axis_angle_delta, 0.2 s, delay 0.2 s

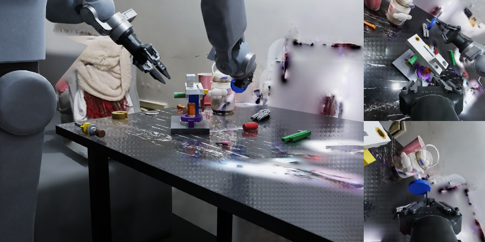R 759 -91 141, 81 49 -32, 45 -17 88, 8. L 468 -3 162, 50 -47 -72, -1 -84 54, 31. Camera -278 -1018 304, 61 76 -22, 78 -62 0

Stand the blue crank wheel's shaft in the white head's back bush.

right position: -0.2 3.5 2.8; rotation: -0.65 -0.53 0.54 17.6; gripper: 0.0
left position: 0.0 0.0 0.0; gripper: 3.1
